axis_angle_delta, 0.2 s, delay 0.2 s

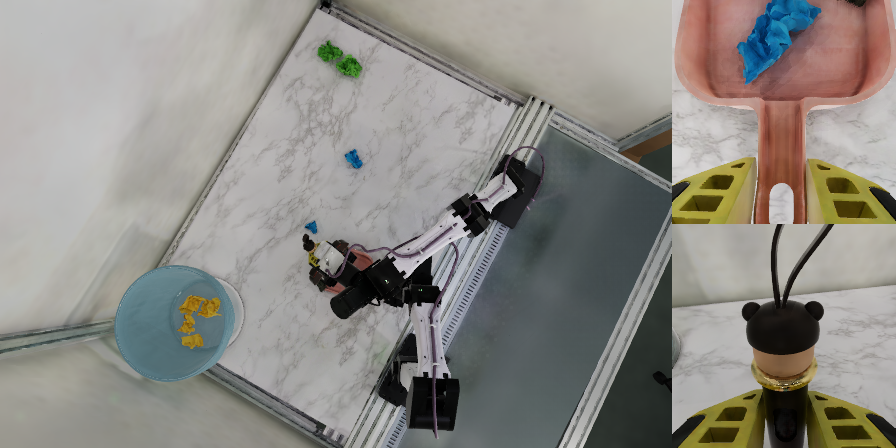R 377 144 193, 91 -17 -38, -17 -98 2, 22. L 172 127 58, 45 10 -89, 16 -99 -4, 25. Camera 282 197 1344, 7 -12 -99, -87 -49 0

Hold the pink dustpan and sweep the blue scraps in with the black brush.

right position: 1.4 1.3 2.2; rotation: -0.03 -1.00 0.05 8.3; gripper: 0.0
left position: -0.1 -0.1 -0.2; rotation: -0.24 0.56 -0.79 0.7; gripper: 1.4
